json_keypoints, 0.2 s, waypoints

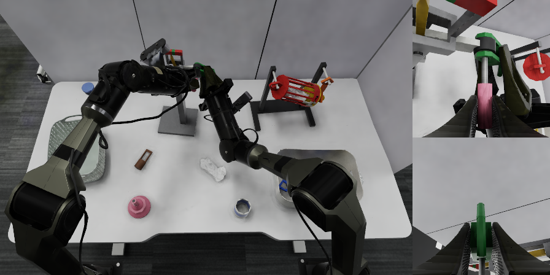R 493 8 282, 92 32 24, 6 47 -88, 17. L 439 44 301, 44 -58 -69, -9 -79 60, 12. Camera -1 11 857, 46 0 -89, -1 -100 0
{"right": {"points": [382.9, -30.1, 253.8, 491.9, -0.7, 298.6, 494.2, 17.0, 265.7]}, "left": {"points": [385.8, 112.7, 383.2, 437.5, 30.9, 310.4, 440.5, 56.4, 291.0]}}

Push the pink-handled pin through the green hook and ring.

{"right": {"points": [382.2, -29.4, 252.9, 491.8, 3.7, 290.2, 493.1, 13.2, 272.6]}, "left": {"points": [404.2, 109.3, 382.6, 455.3, 31.5, 306.3, 457.3, 47.3, 294.1]}}
